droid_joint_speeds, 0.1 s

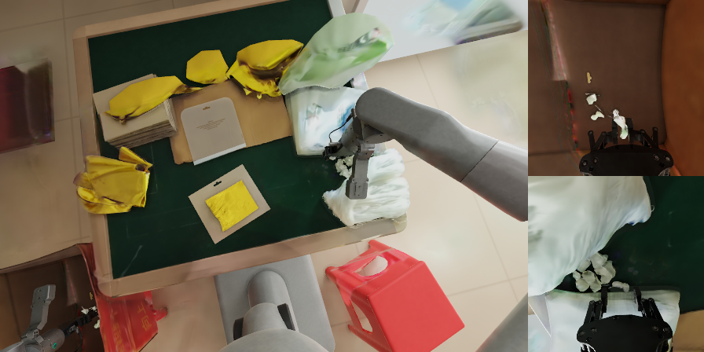R joints 93 58 -117 -88 -22 -46 55, 416 -319 46, -1 -1 -100, 17 99 -1, 41. L joints -24 89 92 -81 -92 16 -3, 130 583 -135, 10 7 -99, 12 -99 -6, 14. Camera 284 -70 703, 19 -4 -98, -24 -97 -1

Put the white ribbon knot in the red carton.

[-0.03, 0.00, 0.00, 0.00, 0.02, 0.00, -0.04, 0.40, 0.13, -0.45, 0.09, 0.39, -0.05, -0.22, 0.30, 1.00]
